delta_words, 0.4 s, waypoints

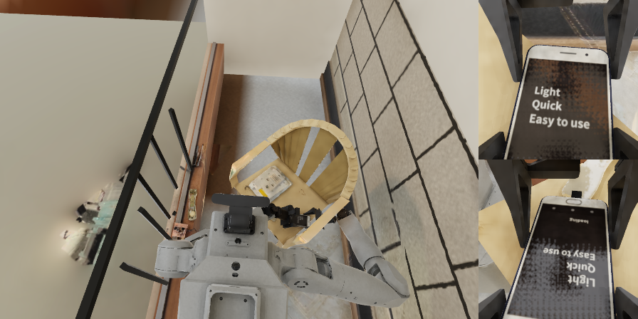R 392 1425 447, -88 48 2, 3 1 100, 77. L 330 1429 458, 79 61 -5, -7 0 -100, 78. Camera 1523, 0 86 52, 100 0 0

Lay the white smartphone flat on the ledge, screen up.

R left 3 up 2 away 1 tipaway 0 open 13 L right 1 down 3 near 1 close 15
